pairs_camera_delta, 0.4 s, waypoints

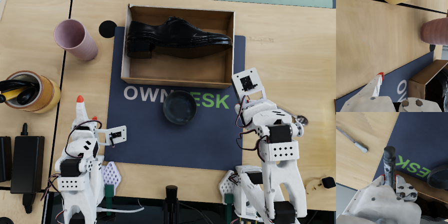R 177 -16 473, 2 -32 95, -94 33 13, 19. L -191 9 509, -3 -60 80, 11 -80 -59, 115. Camera 555, 1 -12 -99

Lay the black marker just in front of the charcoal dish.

R: position x=-67 y=+38 z=+4 rotation rx=-1.7 ry=-2.1 rz=-23.8 grip=-19
